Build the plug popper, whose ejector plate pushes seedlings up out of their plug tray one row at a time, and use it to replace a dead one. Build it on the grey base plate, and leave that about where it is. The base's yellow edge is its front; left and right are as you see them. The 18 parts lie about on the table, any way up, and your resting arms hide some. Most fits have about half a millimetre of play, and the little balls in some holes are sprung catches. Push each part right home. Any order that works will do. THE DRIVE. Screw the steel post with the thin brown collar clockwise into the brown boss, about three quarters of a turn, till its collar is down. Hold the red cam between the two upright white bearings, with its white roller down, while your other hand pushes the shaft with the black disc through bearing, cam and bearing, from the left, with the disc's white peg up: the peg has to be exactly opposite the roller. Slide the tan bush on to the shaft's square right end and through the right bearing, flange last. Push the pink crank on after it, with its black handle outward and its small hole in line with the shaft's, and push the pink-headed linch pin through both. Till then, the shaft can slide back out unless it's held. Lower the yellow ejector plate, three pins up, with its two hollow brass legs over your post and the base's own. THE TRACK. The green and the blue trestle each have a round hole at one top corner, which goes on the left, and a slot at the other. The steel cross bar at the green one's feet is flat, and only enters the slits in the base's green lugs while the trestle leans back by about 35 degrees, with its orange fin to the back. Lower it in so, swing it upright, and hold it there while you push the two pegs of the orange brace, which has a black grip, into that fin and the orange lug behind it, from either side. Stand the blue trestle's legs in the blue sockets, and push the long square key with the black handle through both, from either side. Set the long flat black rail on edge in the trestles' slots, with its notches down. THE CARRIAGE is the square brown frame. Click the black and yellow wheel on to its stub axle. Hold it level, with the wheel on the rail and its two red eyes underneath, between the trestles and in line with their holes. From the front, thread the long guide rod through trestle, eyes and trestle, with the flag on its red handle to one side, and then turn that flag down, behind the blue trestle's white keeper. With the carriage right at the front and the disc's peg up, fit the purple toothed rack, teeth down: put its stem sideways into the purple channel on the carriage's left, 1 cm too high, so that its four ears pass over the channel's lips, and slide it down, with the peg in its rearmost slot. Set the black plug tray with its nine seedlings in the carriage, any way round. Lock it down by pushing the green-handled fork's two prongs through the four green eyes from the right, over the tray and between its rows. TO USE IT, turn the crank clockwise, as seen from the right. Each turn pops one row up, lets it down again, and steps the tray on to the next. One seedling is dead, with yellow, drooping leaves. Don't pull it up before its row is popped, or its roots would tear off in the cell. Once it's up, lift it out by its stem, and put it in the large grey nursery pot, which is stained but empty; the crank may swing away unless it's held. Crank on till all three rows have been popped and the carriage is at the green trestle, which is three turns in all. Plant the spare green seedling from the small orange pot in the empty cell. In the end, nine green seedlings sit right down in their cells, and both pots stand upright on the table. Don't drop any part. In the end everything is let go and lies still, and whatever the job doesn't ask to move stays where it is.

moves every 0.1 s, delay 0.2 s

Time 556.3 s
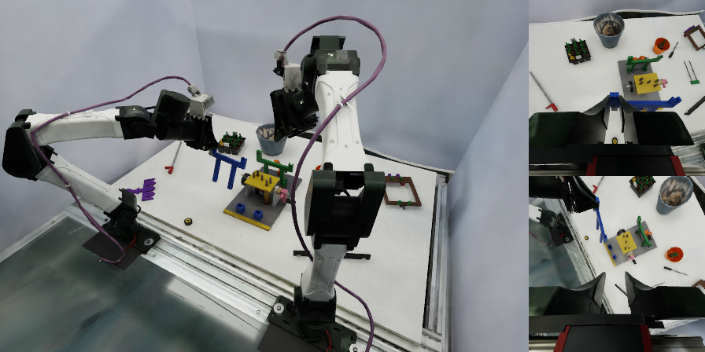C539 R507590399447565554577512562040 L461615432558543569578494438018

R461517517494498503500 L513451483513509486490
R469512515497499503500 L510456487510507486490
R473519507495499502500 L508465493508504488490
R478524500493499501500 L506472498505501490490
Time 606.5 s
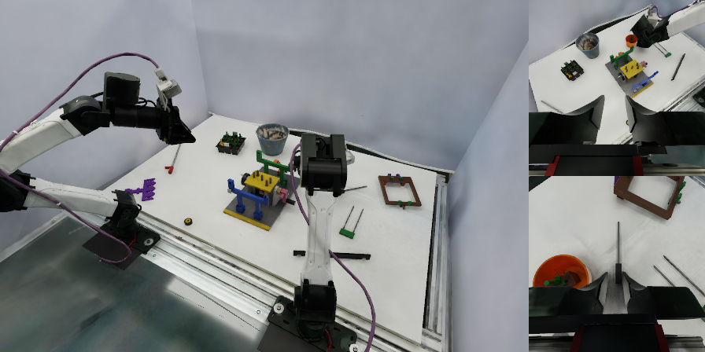C539 R568670435582551527531499405029 L447600420581536546548503412044

R497499500
R497499500
R497499500
R497499500
R497499500
R497499500
R497499500
R497499500
R497499500
R498499500
R498499500
hold
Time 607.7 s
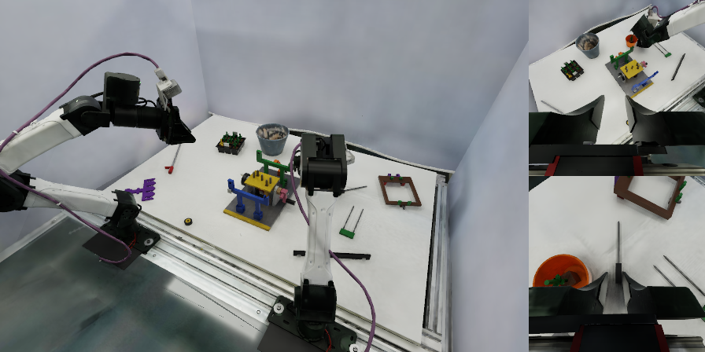C539 R568670435581552527532500405029 L447600420581536546548503412044

hold
hold
hold
hold
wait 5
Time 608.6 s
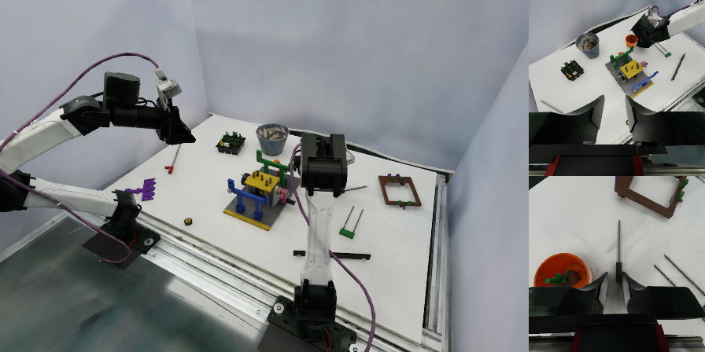C539 R567670435581552528532500405029 L447600420581536546548503412044

hold
R500499500500500500470
R500499500500500500470
R500499501500500500481
R501499502501500499489
R501499502501500499489
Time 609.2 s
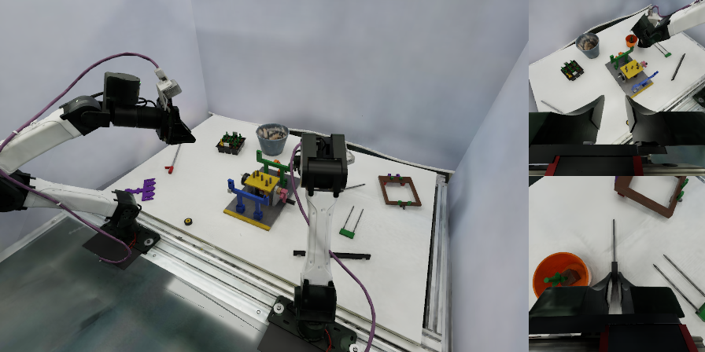C539 R567670434580553527533499405012 L447600420581536546548503412044

R501499502501500499489
hold
R501499502
hold
hold
R501499502
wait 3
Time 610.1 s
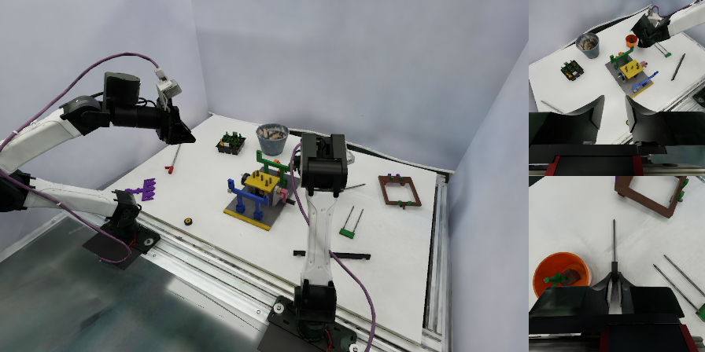C539 R567670434580553528533499406012 L447600420581536546548503412044

hold
R503484501498498500490 L496509505501492500500
R505470502497496500490 L492519510502484499500
R505469502497496500490 L492519510502484499500
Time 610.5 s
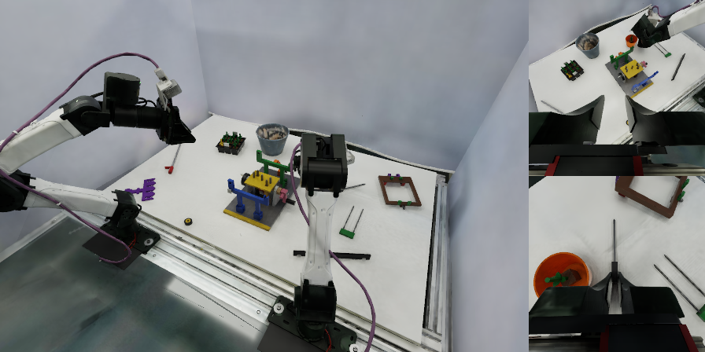C539 R567670435580553528533500406012 L447600420581536546549503413044

R512458497497496500490 L490525510503482498500
R520448494499496499490 L489524510504480496500
R523446493500496498490 L490527507505481495500
R526442490500495498490 L492530504504484495500
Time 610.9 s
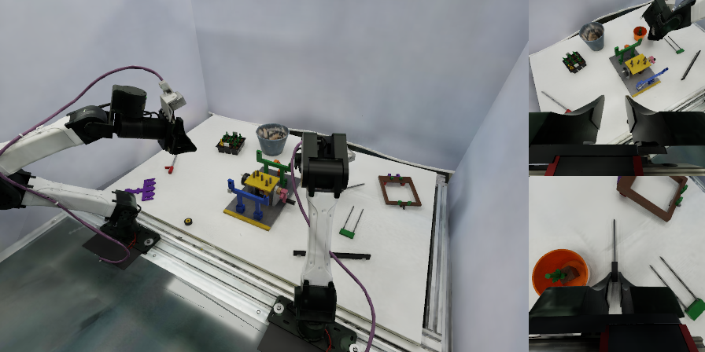C539 R567668433578556528537494407012 L446610420575538554557505418044

R525446485499494498490 L492526505505485494500
R523452481496493498490 L494527504504487494500
R523456478495493498490 L494531500503491496500
R521458478494492498490 L494533499503494498500
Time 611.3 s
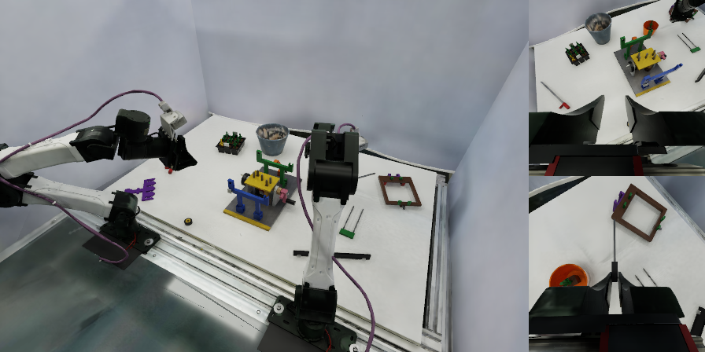C539 R575654430577555532541495409012 L444621419570536562564508424044

R520460477494491498490 L494536498502496500500
R515467480495492499490 L495529499502497500500
R515466477495490498490 L496517500501497500500
R515464475494489498490 L498506502501498499500
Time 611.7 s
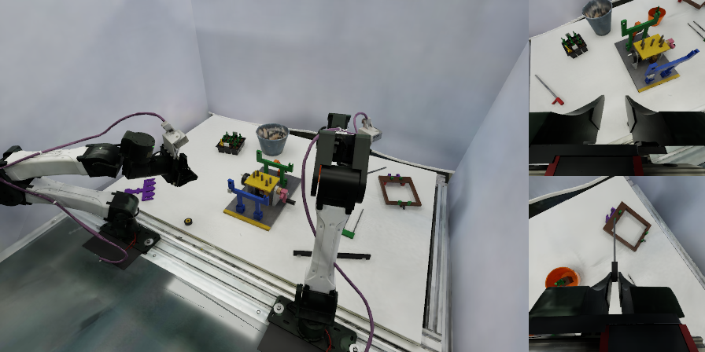C539 R581644424576556534547490412012 L443634417568536564565510425044

R516463471493487498490 L499501502
R517459468493486497490 L499501502
R516460465493485497490 L499501502
R512464466492484497490 L499500502
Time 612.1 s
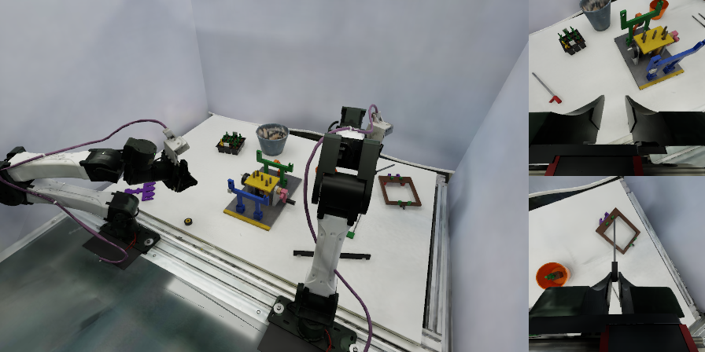C539 R586636417573558537555485418012 L442637416567537564565511425044

R510468464491482496490 L499500502
R508470463490480496490 L499500502
R505478469491483496490 L499500502
R502478470491481496490 L499500502
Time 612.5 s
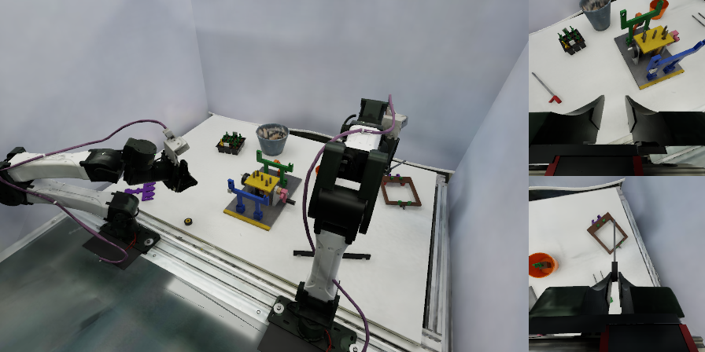C539 R590626406569559543564478427012 L442637416567537564565511425044

R500481471490478496490 L499500502
R497485468489475496490 L499500502
R496484467489474495490
R492487471490473495490
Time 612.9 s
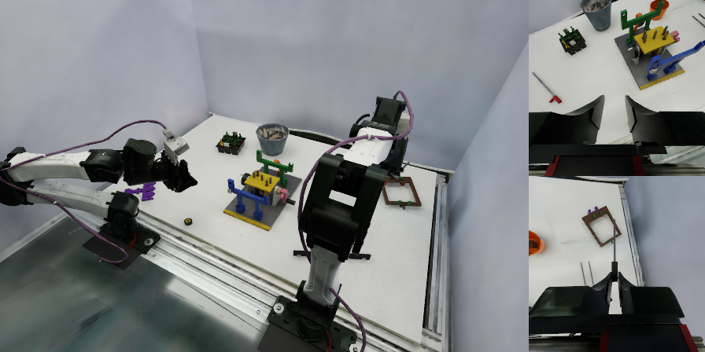C539 R592621395563562548575470441012 L442637416567536565566511425044

R489491476491472495490
R487496479491471496490
R485499481492470496490
R483500485493470497490
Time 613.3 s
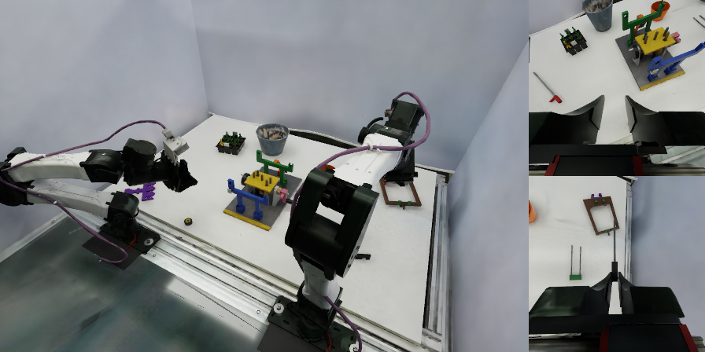C539 R591618385554565554584462462012 L442637417567536565566511426044

R481501488494469497490
R478502492496469497490
R477504493497469498490
R475505495499469499490
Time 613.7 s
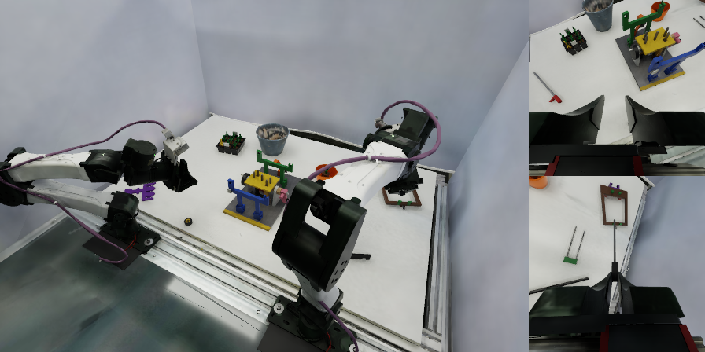C539 R587620379541569560590458487012 L442637417567535565566511426044

R474505497500469499490
R472507500502468500490
R470508502503468501490
R469508504505468502490
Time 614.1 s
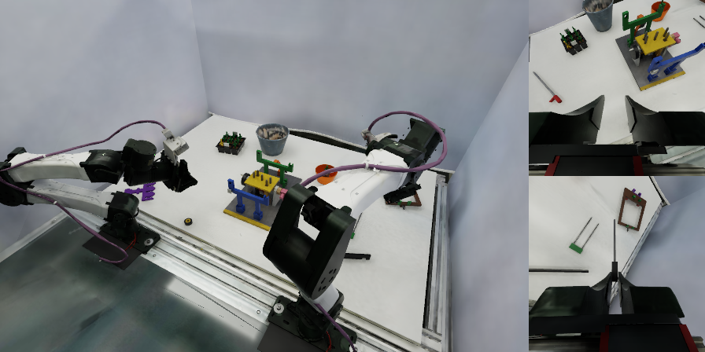C539 R581623375525571566590458512012 L442637417567535565566511426044

R467507506506469503490
R466510508508469505490
R465511510508470506490
R464513511510471508490
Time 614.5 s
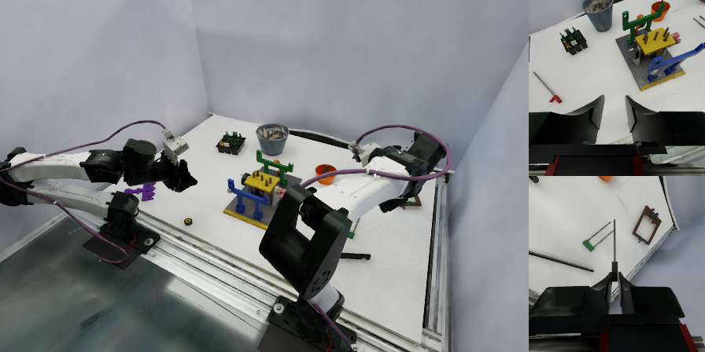C539 R574628375505571570584459535012 L442637417567535565566511426044

R463514512510472510490
R461515513511473512490
R460515514511474514490
R459517515511476516490
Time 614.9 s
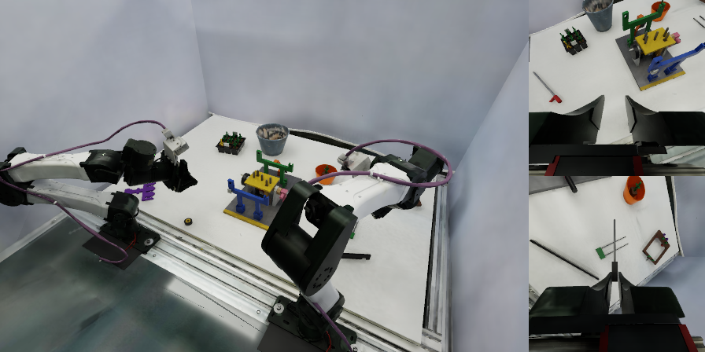C539 R566633377484567572575461554012 L442637417567535565566511426044

R457520516510477517490
R457523516507479518490
R456524516505480518490
R466516514505485515490
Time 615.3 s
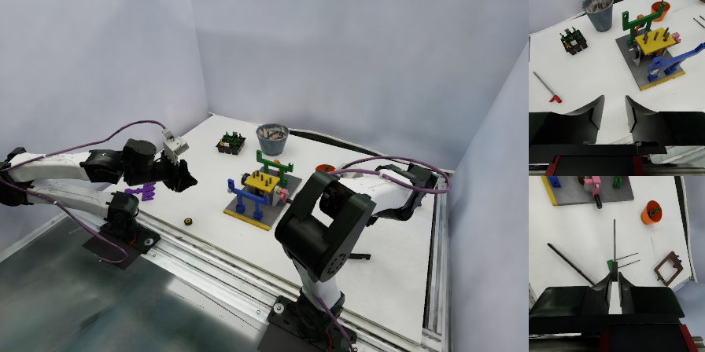C539 R557642380462561570567467566012 L442637417567535565566511426044

R468517511502488514490
R468519510501489514490
R467521509499489514490
R465525507495490516490
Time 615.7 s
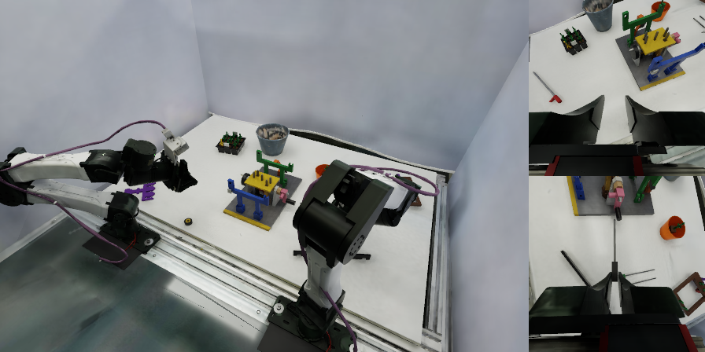C539 R547651382445556562560475576012 L442637417567535565566511426044

R466525505493491515490
R467523504493493514490
R475514503495496512490
R477509503495498511490
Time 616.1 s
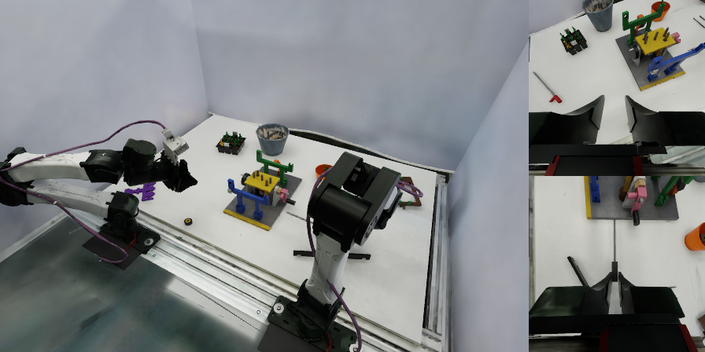C539 R539661383434555551553486584012 L442637417567535565566511426044

R480506505495499510490
R477507505495499510490
R478506503494499510490
R480501502496500509490
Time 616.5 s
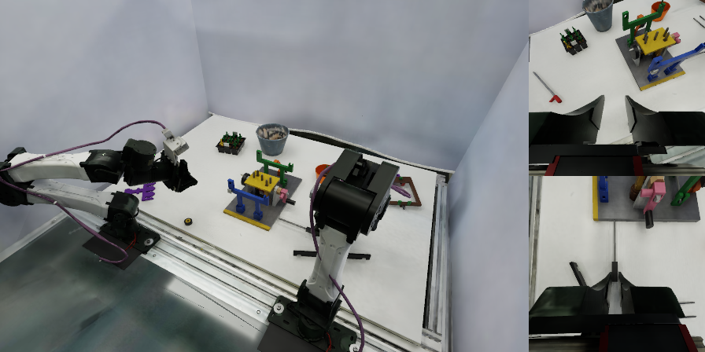C539 R534666383430555545550493587012 L442637417567535565566511426044

R482497502498499508490
R482496501498499507490
R483495500499499506490
R483494500499499506490
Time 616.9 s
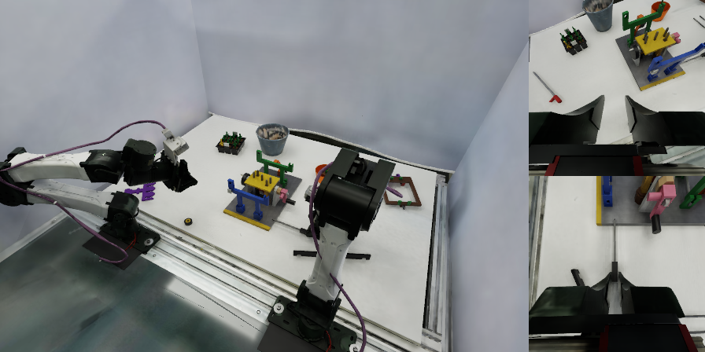C539 R529668384427554542548496588012 L442637417567535565566511426044

R485493500499499505490
R488492499499499505490
R491491499499500506490
R492491499499500506490
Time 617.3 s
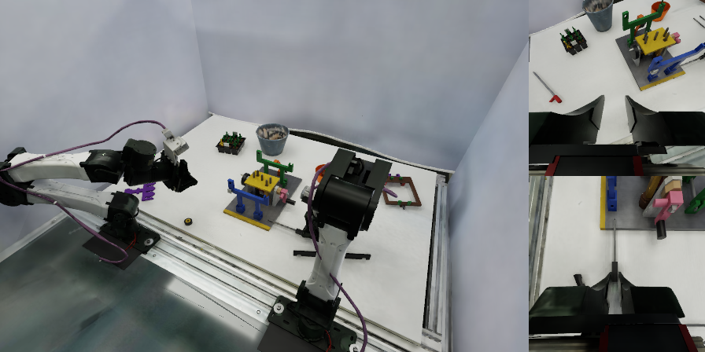C539 R526668384426553541547497588012 L442637417567535565566511426044

R493491499499500506490
R493491499499500506490
R493491499499500506490
R493491499499500505490
R493491499499500505490
R493491500500500505490
R494491501500500505490
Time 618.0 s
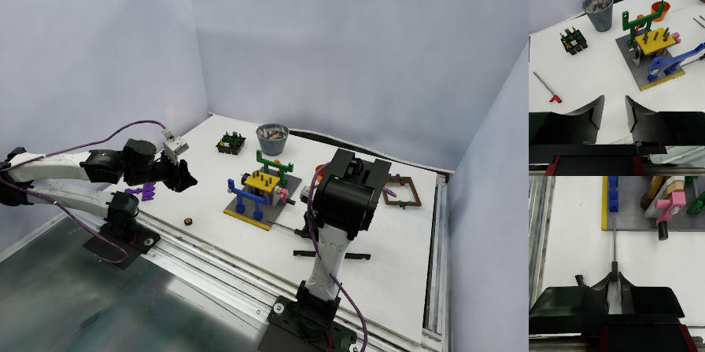C539 R526668384425553540546498589012 L442637417567535565566511426044

R494491501500500505490
R494491501500500505490
R494491501501500505490
R495491502501500504490
R495491502501500504490
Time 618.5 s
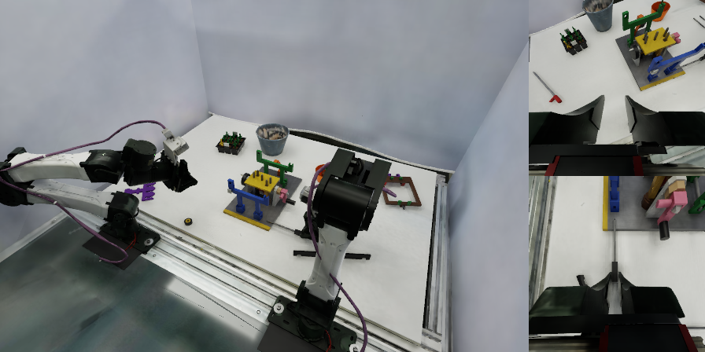C539 R526668383425553540546499589012 L442637417567535565566511426044

R495491502501500504490
R495491502501500504490
R495491502501500504490
R495491502501500504490
R496492503501500503490
R498494503
R499496503
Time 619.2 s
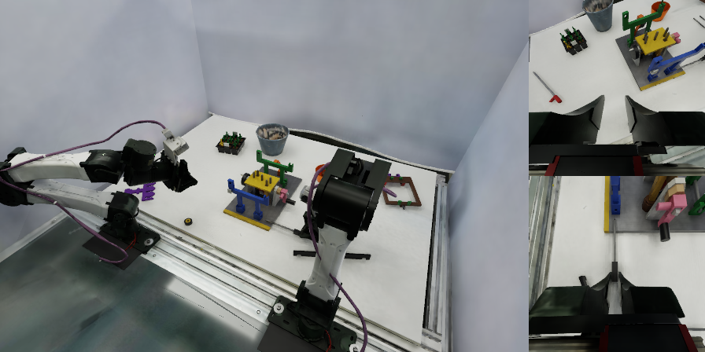C539 R525667383424551540546500589012 L442637417567535565566511426044

R500496503
R500496504
R500496504
R500496504
R500497504
R500497504
R500497504
R501497504
R501497504
R500497505500501499490
R498497506500501497490
R499498506
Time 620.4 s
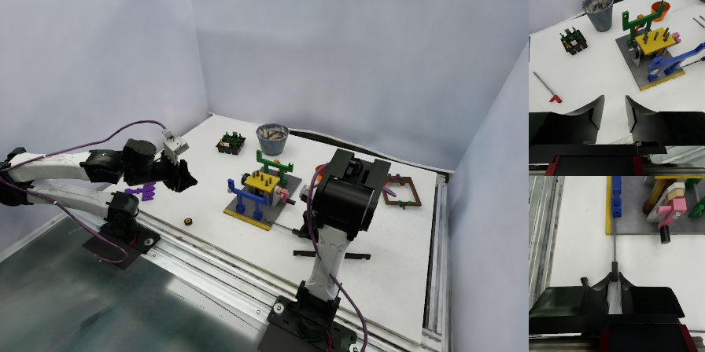C539 R524667383423550539546501589012 L442637417567535565566511426044

R501499505
R504503503
R504505502
R504505502
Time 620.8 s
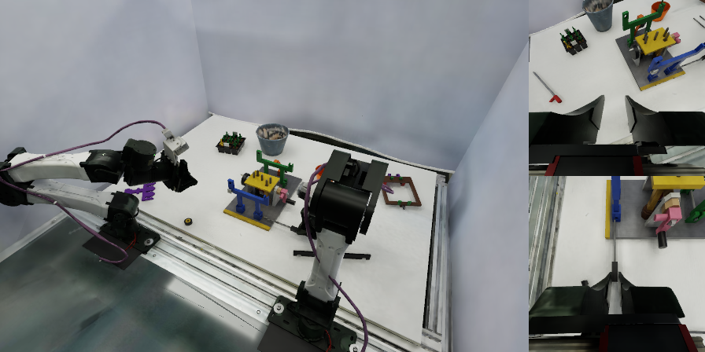C539 R523665384423550540546500589012 L442637417567535565566511426044

R504505501
R503505501
R503505501
R503505501
R503505501
R503505501
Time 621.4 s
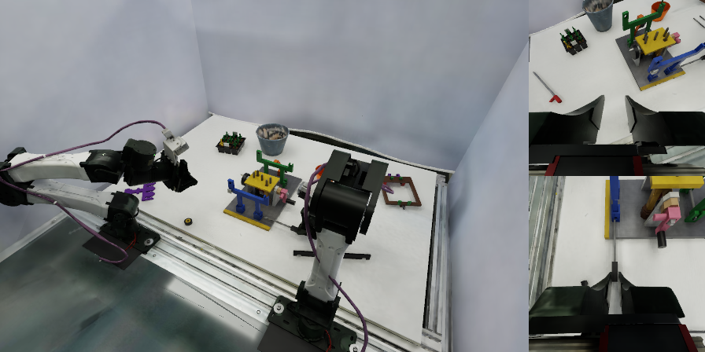C539 R523665384423550540547501588012 L442637417567535565566511426044

R503504500
R502505499
R502505499
R502505499
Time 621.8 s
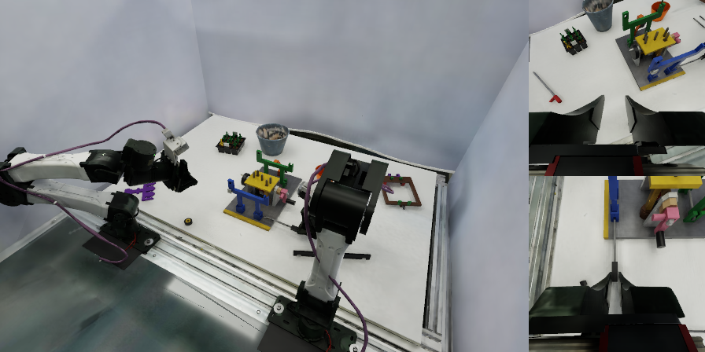C539 R523665385424550541547500588012 L442637417567535565566511426044

R502504499
R502505499
R502504499
R502504499
R502504498
R502504498
R502505498
R502505498
R502504498
R502504498
R502504498
R502504498
R502504498
R502504499
R501504499
R501503499
R500502499
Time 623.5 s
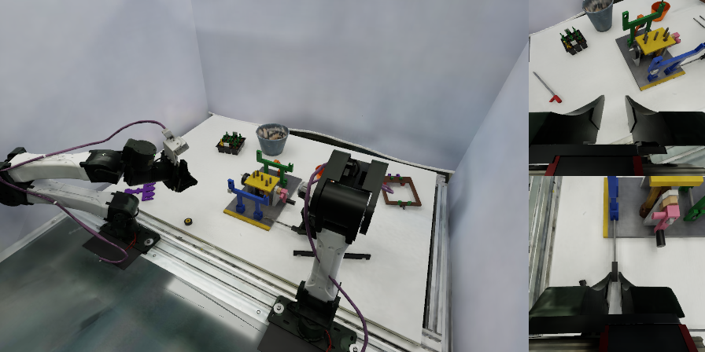C539 R523666385424551540547500588012 L442637417567535565566511426044

R500502499
R500502499
R500502499
R500502499
R500502499
R500502499
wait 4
R499501500
R498501501
R498501500
hold
hold
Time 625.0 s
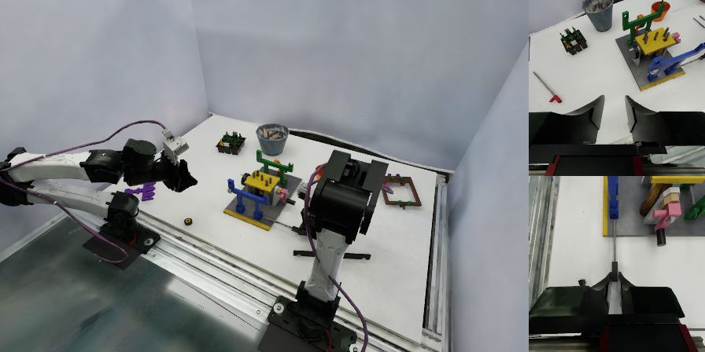C539 R523666384425552540547499588012 L442637417567535565566511426044

hold
hold
hold
hold
hold
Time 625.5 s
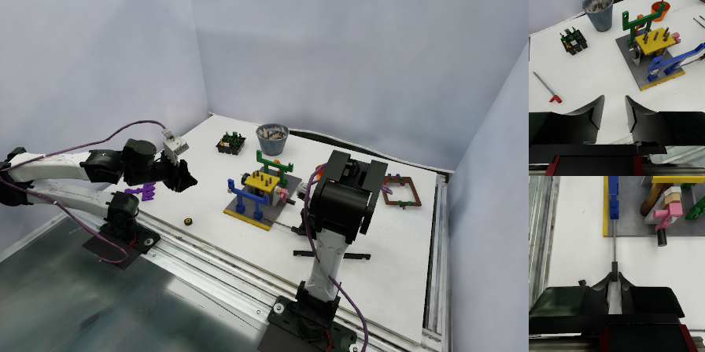C539 R523666384425552540547500588012 L442637417567535565566511426044

hold
hold
R499499501
hold
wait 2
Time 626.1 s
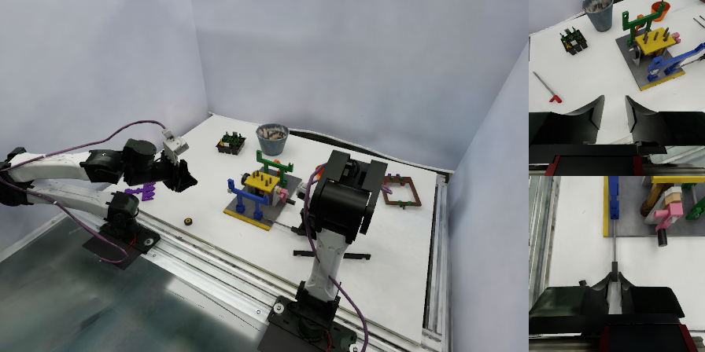C539 R523666384425552540547500588012 L442637417567535565566511426044

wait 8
R499500502
R498500503
R497500504
R497500503
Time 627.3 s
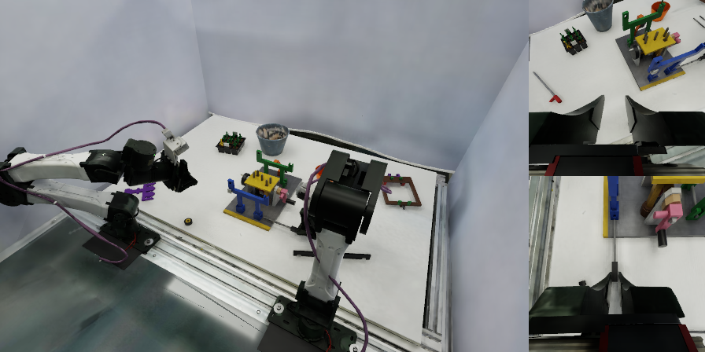C539 R523666385425552540547500588012 L442637417567535565566511426044

R496500502
R496500501
R497500501
R499499501
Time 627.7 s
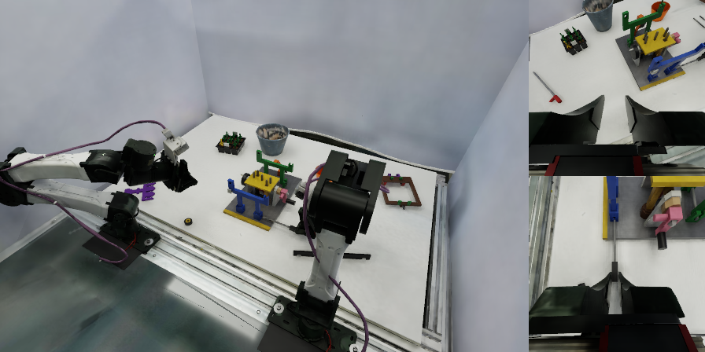C539 R521666385425552540547500588012 L442637417567535565566511426044

R500500501
hold
hold
hold
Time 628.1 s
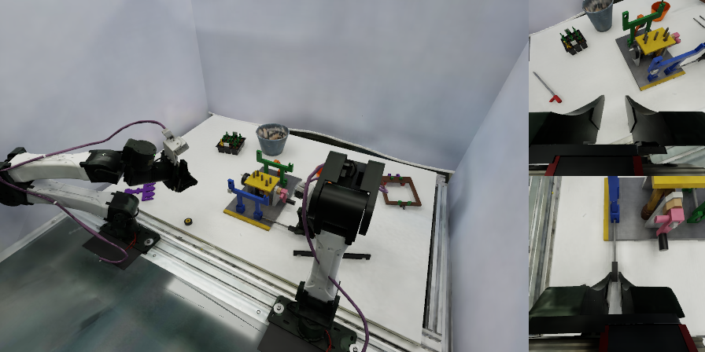C539 R521666385425552540547501588012 L442637417567535565566511426044

R499500502
R498500503
R496500503
R496500502
R497500501
hold
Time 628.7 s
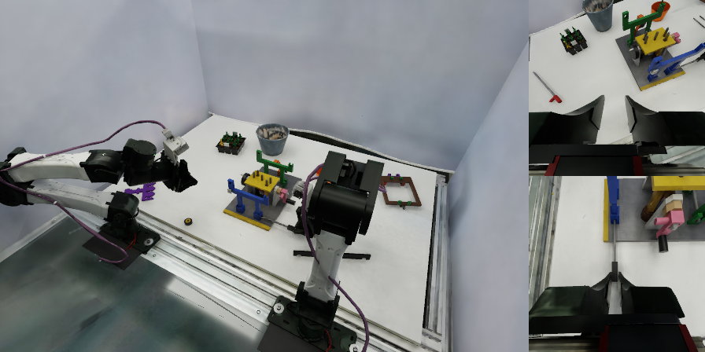C539 R520666386424552540547500588012 L442637417567535565566511426044

hold
hold
hold
R498500504
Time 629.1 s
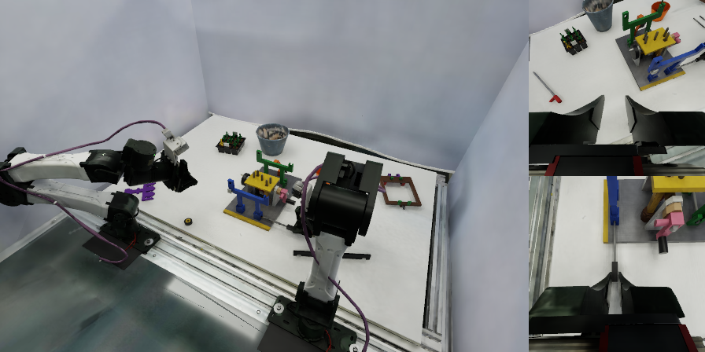C539 R520666386425552540547500588012 L442637417567535565566511426044

R495500508500502501490
R492500509
R491500510
R491499510
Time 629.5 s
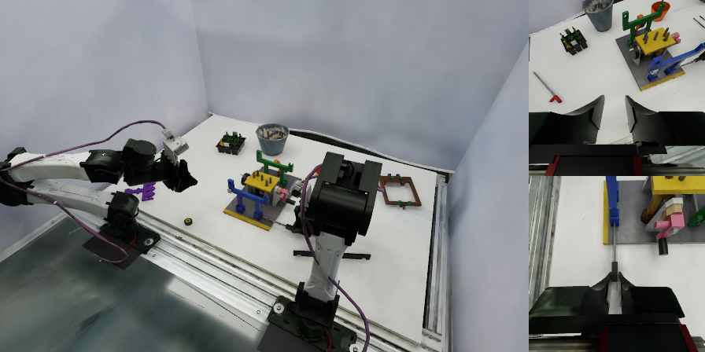C539 R518666387424552540547501588012 L442637417567535565566511426044

R492499510
R492498510
R492498510
R492498510502501500490
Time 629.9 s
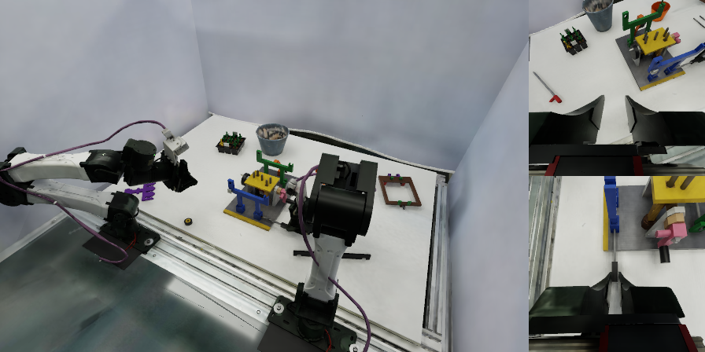C539 R515666389424552540548502588012 L442637417567535565566511426044

R491499510
R491499510
R490498510
R491498508
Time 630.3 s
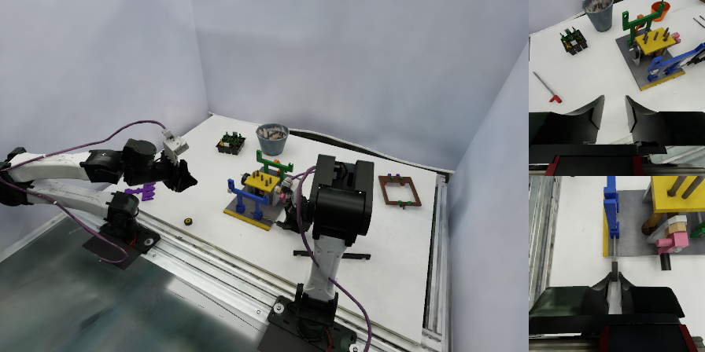C539 R512667390424552540548502588012 L442637417567535565566511426044

R491498507501500500490
R495499505
R495499505
R495499505
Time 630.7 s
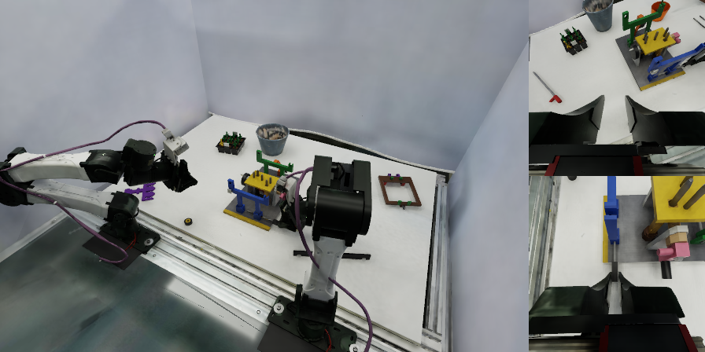C539 R509666392425552540548501588012 L442637417567535565566511426044

R495499505
R495499505
R495499505
R495499505
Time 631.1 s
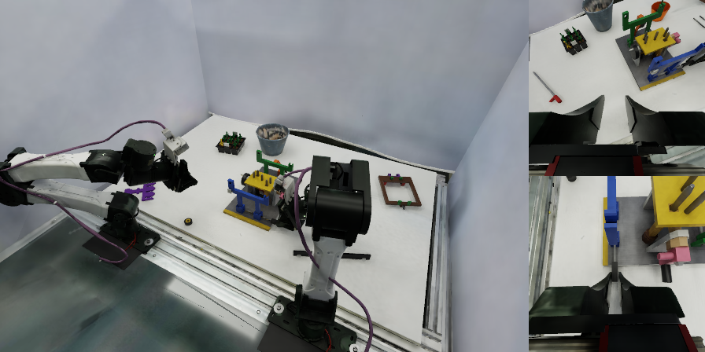C539 R507666393425552540548501588012 L442637417567535565566511426044

R494499504
R494500504
R495500503
R496500502
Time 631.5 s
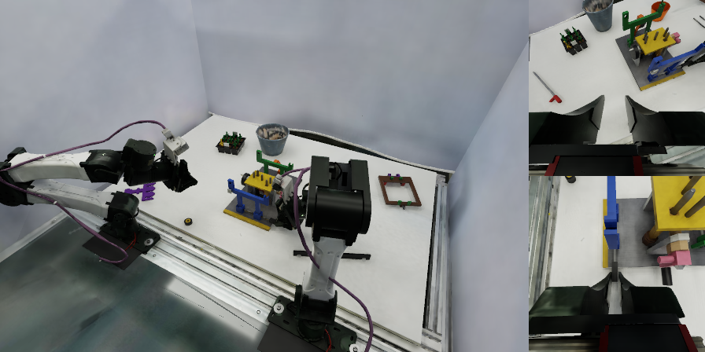C539 R506666393425552540548501588012 L442637417567535565566511426044

R498499502
R498499501
R498499501
R498499501
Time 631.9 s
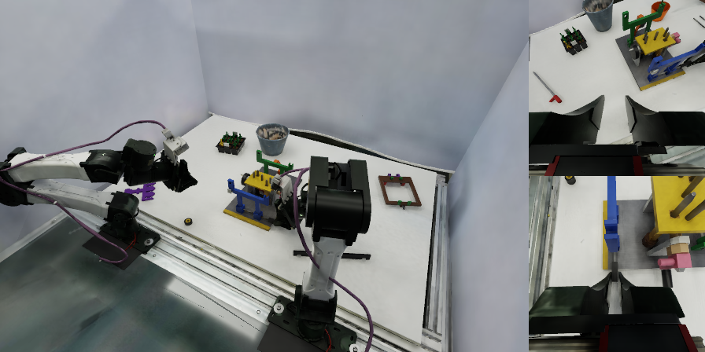C539 R505666394425552541548501588012 L442637417567535565566511426044

R498499501
R499499501
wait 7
R497499504
R494499507
R492499508
R490499509
R488498510
R488498510
R490498509
